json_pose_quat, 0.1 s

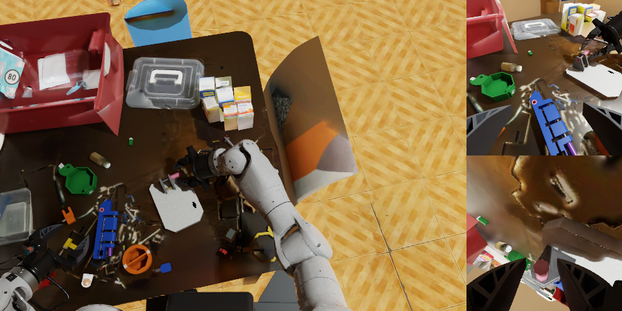R 467 158 60, 0 79 -61, -78 -38 -49, 36. L 255 412 177, 75 -31 -58, -36 -93 2, 90. Camera 69 -40 1194, 38 2 -92, 1 -100 -1
{"right": {"position": [0.467, 0.158, 0.060], "rotation": [0.399, -0.807, 0.390, 0.192], "gripper": 0.036}, "left": {"position": [0.255, 0.412, 0.177], "rotation": [0.096, 0.875, -0.159, 0.448], "gripper": 0.090}}

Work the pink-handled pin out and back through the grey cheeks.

{"right": {"position": [0.467, 0.162, 0.056], "rotation": [0.398, -0.809, 0.389, 0.190]}}
